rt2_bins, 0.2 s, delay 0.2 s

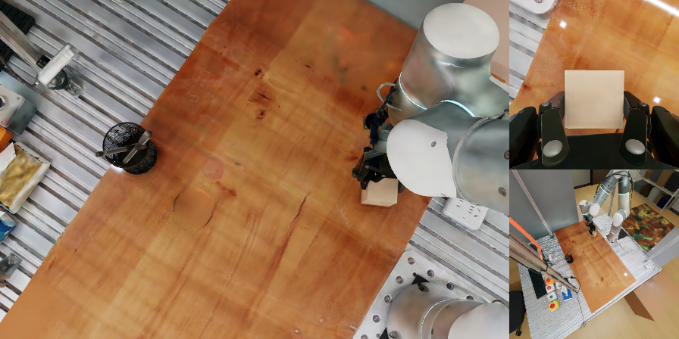R 222 -177 52, -16 31 -94, 89 46 -1, 59. Camera 350 87 1069, 10 -15 -98, -84 -55 0

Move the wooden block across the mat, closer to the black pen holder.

0 128 127 129 128 128 128 202
